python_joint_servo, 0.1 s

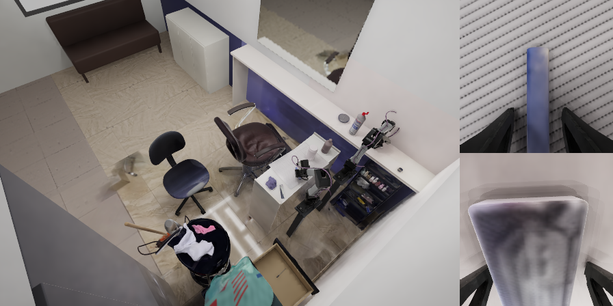R joints -88 101 89 -78 0 52, 10 -551 437, 0 1 -100, -64 77 0, 89. L joints -31 81 24 -6 0 0, 234 87 289, 39 -24 -89, -52 -85 0, 46. Camera -263 1209 2139, 45 -35 -82, -61 -79 0
right.servo_j([-1.541, 1.765, 1.549, -1.361, -0.002, 0.908])
right.gripper.move(0.089)
left.servo_j([-0.547, 1.414, 0.423, -0.106, 0.005, 0.004])
left.gripper.move(0.046)

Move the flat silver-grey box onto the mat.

right.servo_j([-1.533, 1.766, 1.537, -1.329, -0.002, 0.899])
right.gripper.move(0.090)
left.servo_j([-0.541, 1.449, 0.423, -0.055, 0.010, 0.017])
